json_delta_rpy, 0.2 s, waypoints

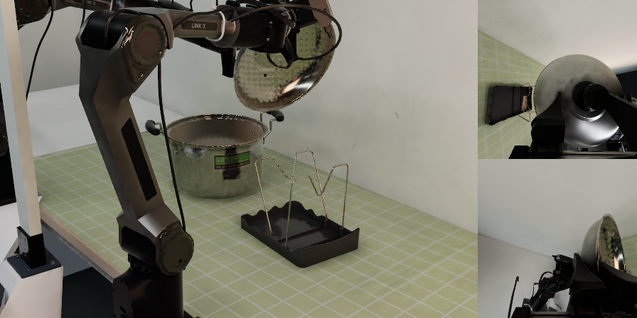R 383 -126 397, 73 68 -9, 19 -33 -92, 13. L 395 -65 323, 43 -87 -24, -9 -30 95, 70. Camera -413 -1005 584, 58 73 -36, 78 -62 0

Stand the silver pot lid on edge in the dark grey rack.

{"right": {"position": {"x": 2.1, "y": 0.5, "z": -6.8}, "rotation": {"roll": -1.0, "pitch": 0.3, "yaw": 0.2}, "grip": 0.00}, "left": {"position": {"x": 3.8, "y": 3.2, "z": 2.3}, "rotation": {"roll": 1.3, "pitch": -2.9, "yaw": 0.4}, "grip": 0.70}}
